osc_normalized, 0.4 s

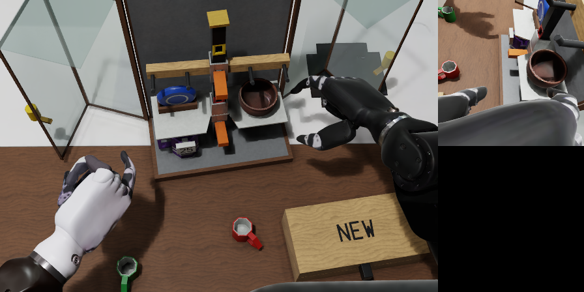R 514 -64 157, 2 78 -62, 98 11 16, 68, tips -27 78 166, -27 164 170, -36 102 114, -47 103 106, -63 105 95. L 420 234 174, 85 35 -39, 40 -92 5, 69, tips 14 93 156, 12 178 152, 27 113 100, 43 111 100, 65 111 101. Camera 97 54 858, 46 0 -89, 1 -100 0

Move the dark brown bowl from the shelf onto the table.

[0.141, 0.068, -0.054, 0.119, 0.075, -0.037, -0.67, 0.000, 0.000, 0.000, 0.000, 0.000, 0.000, 0.000, 0.000, 0.000, 0.000, 0.000, 0.000, 0.000, 0.000, 0.000, 0.000, 0.000, 0.000, 0.000, 0.000, 0.000, -0.73, 0.000, 0.000, 0.000, 0.000, 0.000, 0.000, 0.000, 0.000, 0.000, 0.000, 0.000, 0.000, 0.000, 0.000, 0.000]
